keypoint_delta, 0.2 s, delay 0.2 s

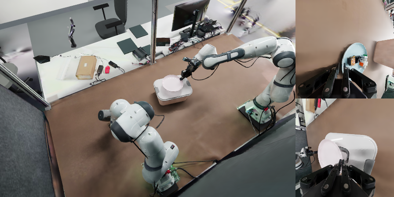R 300 1011 811, -50 83 -23, 76 55 34, 3. L -166 1215 534, 46 83 32, 69 -56 47, 16. Camera 1243, 0 86 52, 100 0 0

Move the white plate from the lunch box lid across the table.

R503498498505504503498499500 L539420520514490508486512489
